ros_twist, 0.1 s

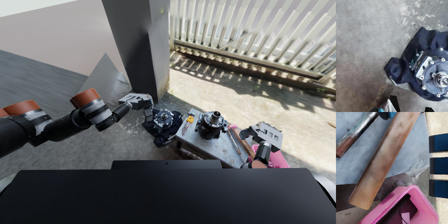R 428 -488 308, 3 11 -99, -23 97 10, 57, tips -101 -58 141, -111 -128 142, -85 -147 140, -58 -162 136. L 520 116 399, -32 -3 -95, 90 31 -31, 110, tips -103 46 145, -138 176 141, -109 192 140, -76 202 139. Base. Camera 129 -2 947, 61 -1 -79, -1 -100 0

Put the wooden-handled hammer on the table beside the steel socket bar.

right_twist: {linear: {x: 0.002, y: 0.002, z: 0.021}, angular: {x: 0.02, y: -0.02, z: -0.01}}
right_gripper: {position: 0.060}
right_thumb: {thumb_x: 0.000, thumb_y: 0.000, thumb_z: 0.000}
right_index: {index_x: 0.000, index_y: 0.000, index_z: 0.000}
right_middle: {middle_x: 0.000, middle_y: 0.000, middle_z: 0.000}
right_ring: {ring_x: 0.000, ring_y: 0.000, ring_z: 0.000}
left_twist: {linear: {x: 0.000, y: 0.000, z: 0.000}, angular: {x: 0.00, y: 0.00, z: 0.00}}
left_gripper: {position: 0.112}
left_thumb: {thumb_x: 0.000, thumb_y: 0.000, thumb_z: 0.000}
left_index: {index_x: 0.000, index_y: 0.000, index_z: 0.000}
left_middle: {middle_x: 0.000, middle_y: 0.000, middle_z: 0.000}
left_ring: {ring_x: 0.000, ring_y: 0.000, ring_z: 0.000}
cmd_vel: {linear: {x: 0.000, y: 0.000}, angular: {z: 0.00}}
